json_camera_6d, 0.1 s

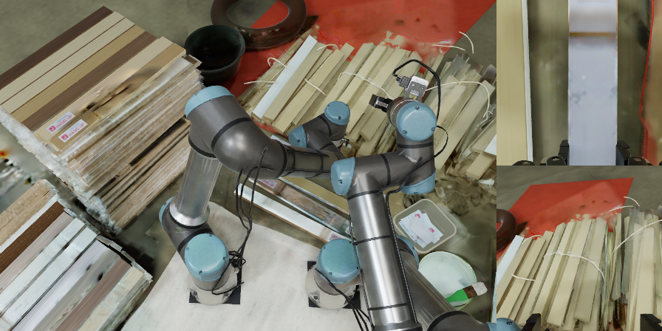R 393 -154 1244, 17 -21 96, 92 37 -8, 88. L 266 10 1632, 1 54 84, 57 -70 44, 42. Camera 1418, -2 -54 -84
{"right": {"position": [0.393, -0.154, 1.244], "rotation": [0.342, -0.904, -0.257, 0.925, 0.372, -0.077], "gripper": 0.088}, "left": {"position": [0.266, 0.010, 1.632], "rotation": [-0.824, -0.471, 0.315, 0.567, -0.697, 0.439], "gripper": 0.042}}

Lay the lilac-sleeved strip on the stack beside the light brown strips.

{"right": {"position": [0.393, -0.154, 1.244], "rotation": [0.342, -0.904, -0.257, 0.925, 0.372, -0.077], "gripper": 0.088}, "left": {"position": [0.258, 0.010, 1.609], "rotation": [-0.823, -0.471, 0.316, 0.568, -0.698, 0.437], "gripper": 0.003}}
